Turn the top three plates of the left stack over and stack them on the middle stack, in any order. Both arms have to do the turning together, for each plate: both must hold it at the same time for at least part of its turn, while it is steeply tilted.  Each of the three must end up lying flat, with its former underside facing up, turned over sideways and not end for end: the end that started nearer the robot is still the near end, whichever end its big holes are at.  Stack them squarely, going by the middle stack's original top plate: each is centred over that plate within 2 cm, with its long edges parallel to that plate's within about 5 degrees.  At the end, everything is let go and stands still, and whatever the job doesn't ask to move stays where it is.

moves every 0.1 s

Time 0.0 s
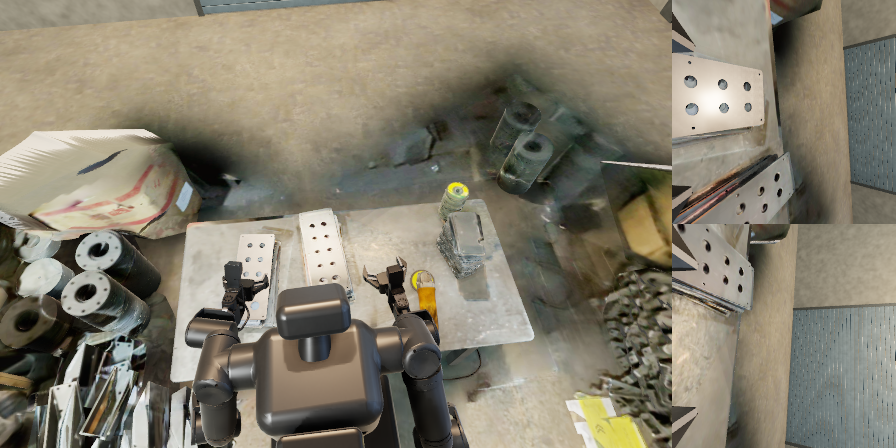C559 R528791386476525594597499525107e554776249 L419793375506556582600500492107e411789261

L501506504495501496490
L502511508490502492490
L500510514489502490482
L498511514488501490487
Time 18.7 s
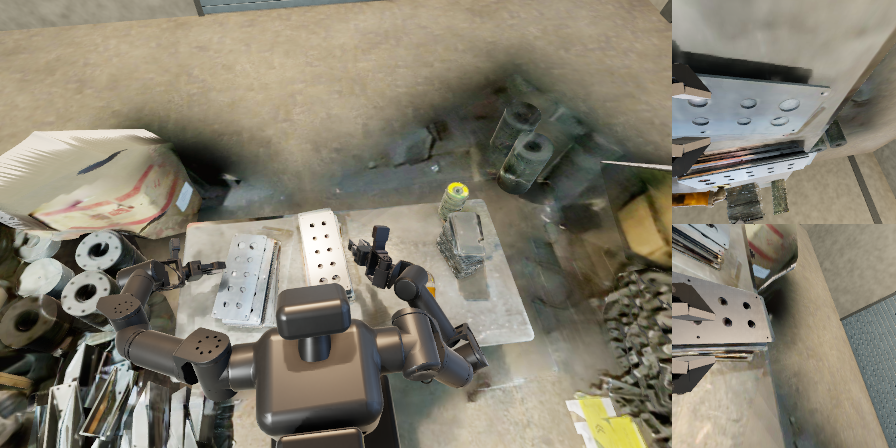C559 R508795403464553577591537517033e578781296 L384820392580547537553415495037e361742313

L476520500502495490500
L488527500501497495500
L497532499
L501519499
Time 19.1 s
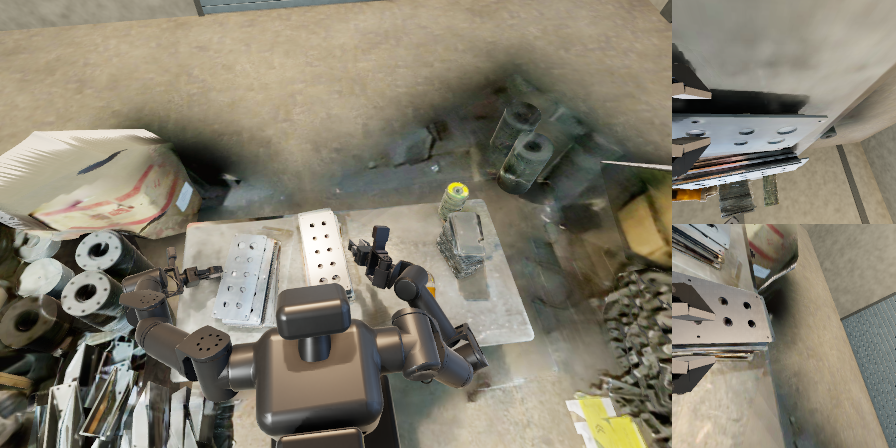C559 R508795403464553577591537517033e578781296 L380830392582541541547412496037e369751320

L499506499
L498499501
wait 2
L498499501
hold
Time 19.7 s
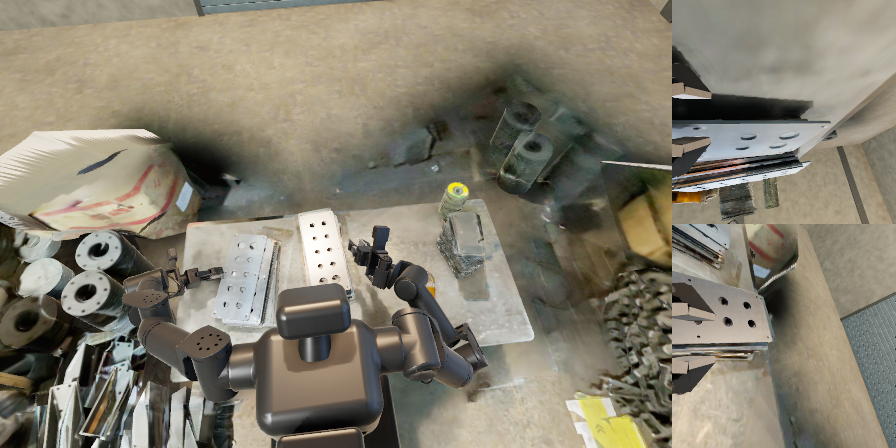C559 R508795403464553577591537518033e578781296 L380831392581542541547412496037e370752321

hold
hold
hold
L509500500
L518500499
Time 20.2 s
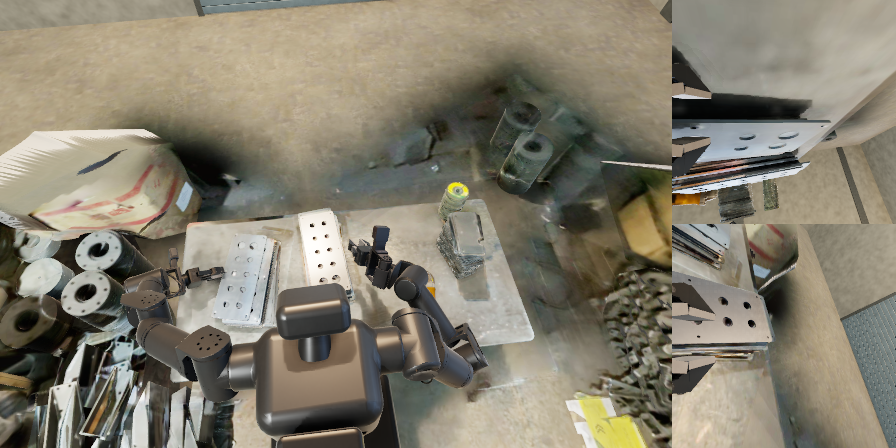C559 R508795403464553577591537517033e578781296 L382831392581542541548412496037e368751319

L522499497
L522499497
L514495498501500499494
L507490498501500499494
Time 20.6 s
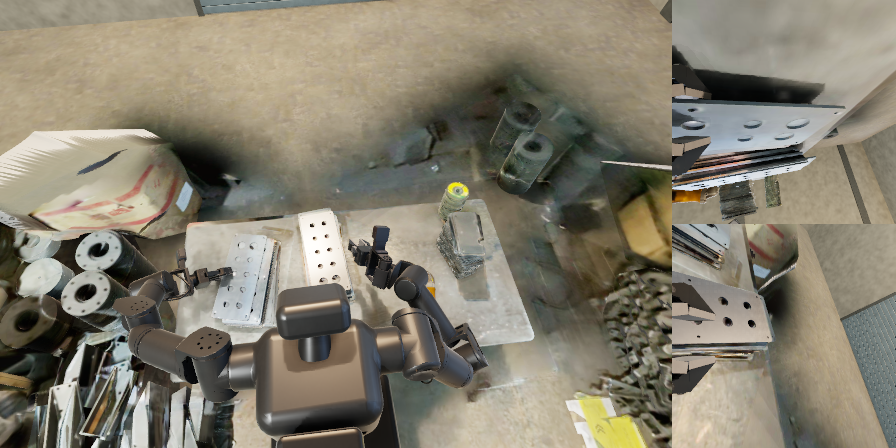C559 R508795403464553577591537517033e578781296 L389830391581542541547412496034e364749314

L501484499500500499486
L502475501500500498488
L504470505502500499481
L506468505502500499486
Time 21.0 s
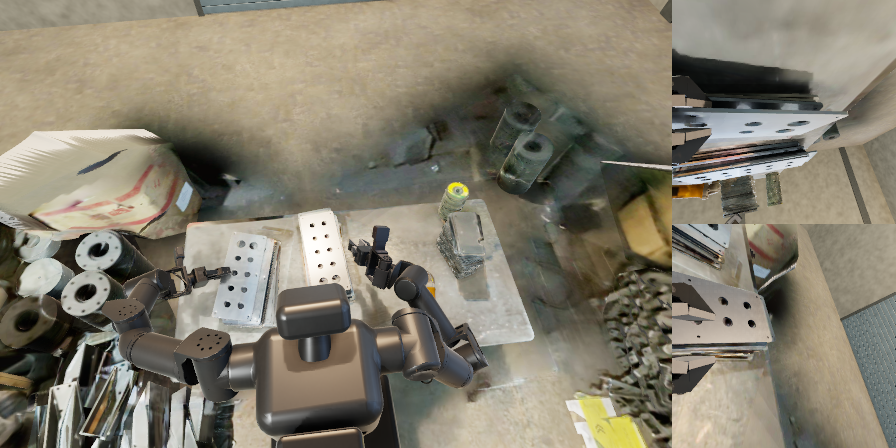C559 R508795403464553577591537517033e578781296 L389824390581543540548412497017e360744310

L507472505502500498480
L507477504502500498485
L508481503500504506493
L509482502497508513494
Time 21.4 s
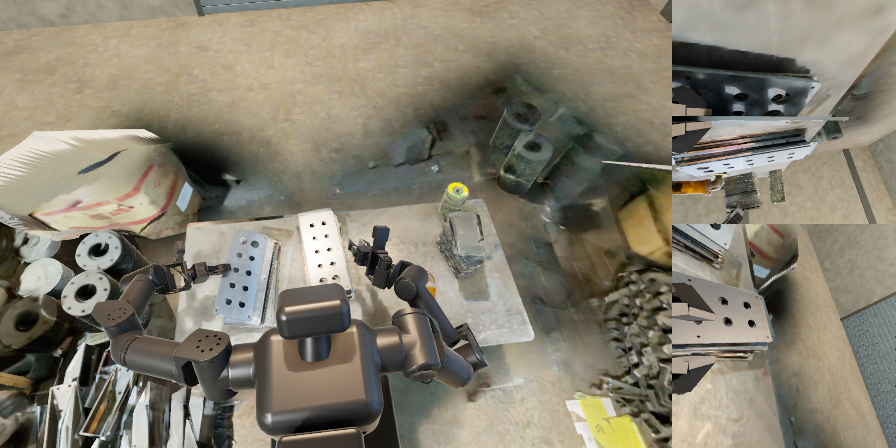C559 R508795403464553577591537517033e578781296 L392816390580548537552415496006e358739308

L510481501496510515495
L511482500496510516495
L510471500498506514495
L510459501501502511495
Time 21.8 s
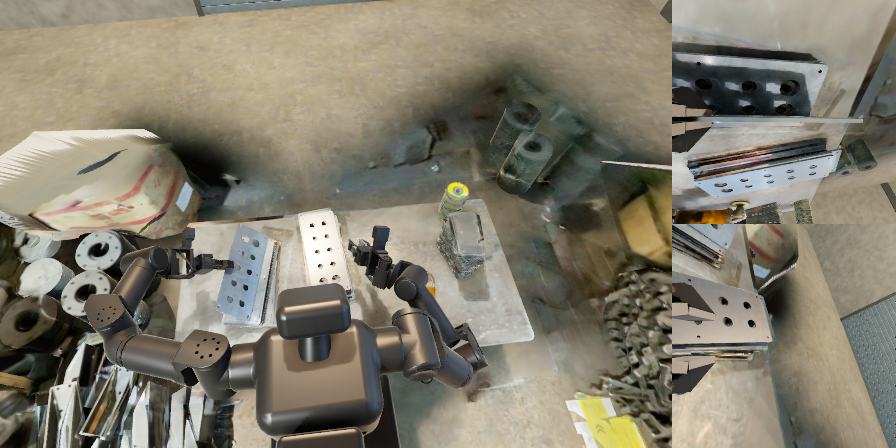C559 R508795403464553577591537517033e578781296 L396809389570567525570429494005e356733308

L517455505502499511496e493488486
L531451512504498510496e496492491
L551458518504497507496
L558472518503495508496
